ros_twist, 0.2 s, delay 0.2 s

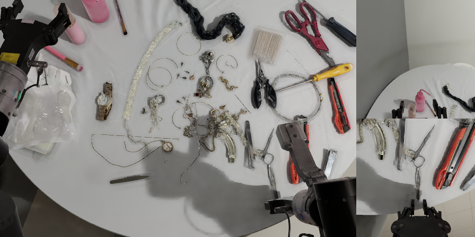R 250 -214 31, 5 1 -100, 15 -99 0, 20. L 567 237 253, 95 -13 -27, -13 -99 1, 71. Camera 246 5 743, 25 0 -97, -1 -100 0

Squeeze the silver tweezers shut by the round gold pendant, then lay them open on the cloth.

right_twist: {linear: {x: -0.008, y: 0.004, z: -0.033}, angular: {x: -0.02, y: 0.08, z: 0.03}}
right_gripper: {position: 0.019}
left_twist: {linear: {x: 0.000, y: 0.000, z: 0.000}, angular: {x: 0.00, y: 0.00, z: 0.00}}
left_gripper: {position: 0.071}
